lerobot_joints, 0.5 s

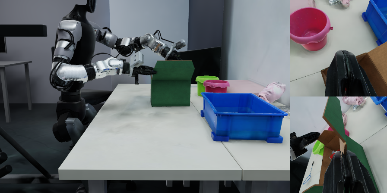R joints -9 -34 27 -29 76 -11 -28, 319 -98 159, 96 23 -14, 5 -65 -76, 4. L joints -76 22 -34 33 -62 43 23, 468 18 166, 80 -26 -54, -30 -95 1, 0. Camera 307 -1138 272, -2 98 -20, 100 2 0
{"right_j1.pos": -8.8, "right_j2.pos": -34.4, "right_j3.pos": 27.5, "right_j4.pos": -29.3, "right_j5.pos": 75.6, "right_j6.pos": -10.5, "right_j7.pos": -27.7, "right_grip.pos": 5, "left_j1.pos": -76.0, "left_j2.pos": 21.5, "left_j3.pos": -34.2, "left_j4.pos": 32.9, "left_j5.pos": -62.3, "left_j6.pos": 43.2, "left_j7.pos": 22.9, "left_grip.pos": 0}

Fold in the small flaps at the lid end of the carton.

{"right_j1.pos": -8.9, "right_j2.pos": -34.5, "right_j3.pos": 27.5, "right_j4.pos": -29.3, "right_j5.pos": 75.6, "right_j6.pos": -10.5, "right_j7.pos": -27.7, "right_grip.pos": 4, "left_j1.pos": -63.6, "left_j2.pos": 25.1, "left_j3.pos": -34.0, "left_j4.pos": 13.3, "left_j5.pos": -65.9, "left_j6.pos": 46.4, "left_j7.pos": 31.4, "left_grip.pos": 0}
